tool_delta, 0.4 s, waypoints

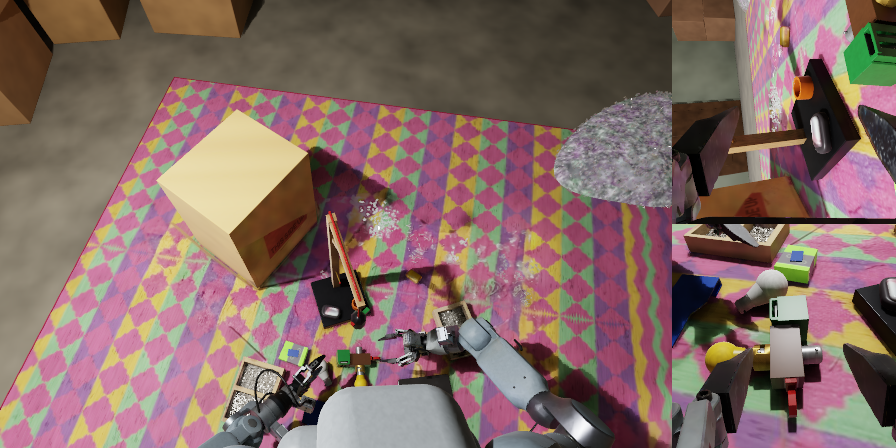R 107 1359 296, -87 50 -2, -3 -1 100, 62. L -75 1339 256, 66 29 69, -16 95 -25, 75. Camera 1476, -2 88 48, 100 2 0

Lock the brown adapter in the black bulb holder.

R442491533501483499499 L497499500505501497501
